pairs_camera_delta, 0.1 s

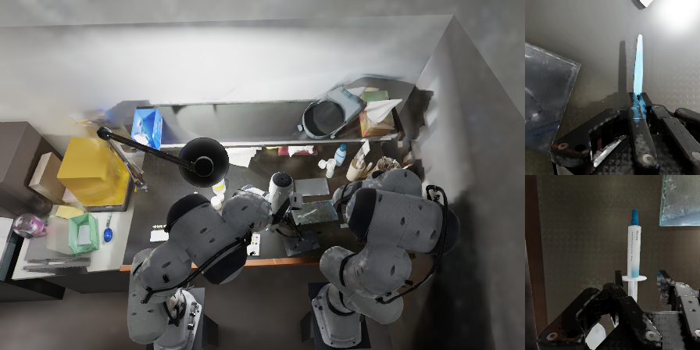R 400 191 1284, 0 53 85, -13 -84 53, 44. L 68 196 1316, 0 53 85, -65 -65 40, 8. Camera 1259, 0 -53 -85

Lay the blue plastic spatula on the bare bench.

R: position x=+0 y=+0 z=+0 rotation rx=-0.1 ry=+0.1 rz=+0.0 grip=-1 | L: position x=-9 y=-10 z=+6 rotation rx=+0.0 ry=-2.7 rz=-4.3 grip=-8
